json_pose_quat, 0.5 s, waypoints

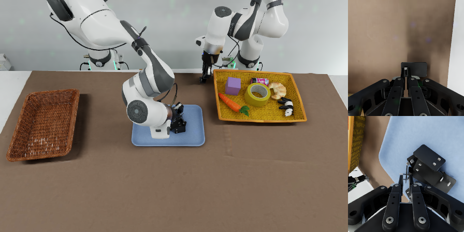R 450 3 54, -50 41 -76, 45 -63 -63, 14. L 208 142 40, 11 -10 -99, -99 3 -11, 6. Camera 1033 -45 868, -58 3 -81, 2 100 2
{"right": {"position": [0.450, 0.003, 0.054], "rotation": [0.295, -0.885, -0.311, 0.179], "gripper": 0.014}, "left": {"position": [0.208, 0.142, 0.040], "rotation": [0.005, -0.694, 0.716, -0.073], "gripper": 0.006}}

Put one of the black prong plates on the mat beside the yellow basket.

{"right": {"position": [0.445, 0.004, 0.045], "rotation": [0.293, -0.889, -0.308, 0.172]}, "left": {"position": [0.210, 0.142, 0.030], "rotation": [-0.001, -0.704, 0.706, -0.076], "gripper": 0.000}}
